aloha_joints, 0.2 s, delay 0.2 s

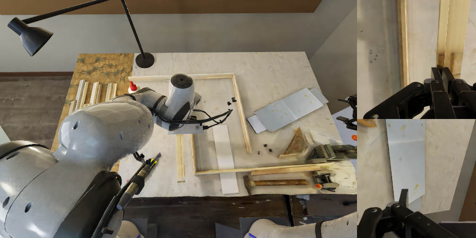R joints -8 16 -42 -124 77 124 -34, 508 -647 194, 69 28 -67, 62 25 74, 89. L joints -13 10 -16 -132 2 141 -33, 457 48 118, -2 -1 -100, -3 100 -1, 9. Camera 104 66 926, 44 0 -90, -1 -100 0
[-0.228, 0.172, -0.271, -2.305, 0.037, 2.461, -0.570, 0.11, -0.133, 0.274, -0.727, -2.164, 1.337, 2.163, -0.593, 1.00]

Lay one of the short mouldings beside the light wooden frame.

[-0.280, 0.328, -0.228, -2.317, 0.150, 2.633, -0.683, 0.00, -0.133, 0.274, -0.727, -2.164, 1.337, 2.163, -0.593, 1.00]
